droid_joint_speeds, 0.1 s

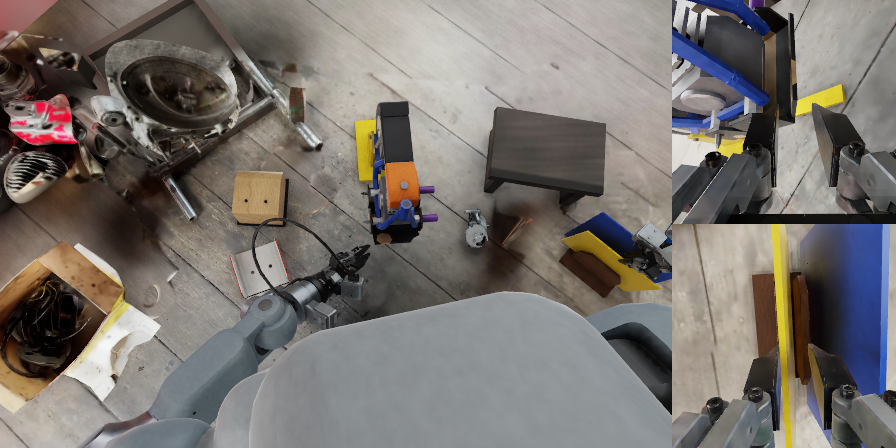R joints -110 -13 -9 79 68 17 -15, 138 -646 156, 18 6 -98, 57 -82 6, 19. L joints 69 -54 24 -99 44 0 10, 278 -78 159, 41 -75 -52, -70 12 -71, 22. Camera 102 32 1203, 24 -5 -97, -22 -98 0

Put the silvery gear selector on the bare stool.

[0.14, -0.41, -0.56, 0.58, 0.10, 0.30, 0.40, 0.80, 0.00, 0.00, 0.00, 0.00, 0.00, 0.00, 0.00, 0.78]
